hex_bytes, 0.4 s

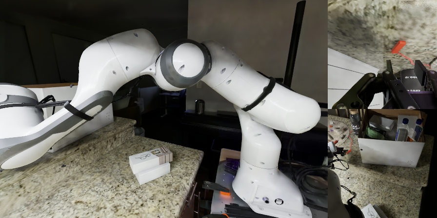R -556 237 357, -57 64 51, -67 0 -75, 39. Camera 407, 0 24 97, 100 2 0

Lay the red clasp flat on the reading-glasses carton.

7FA80893F8167B580A8F9
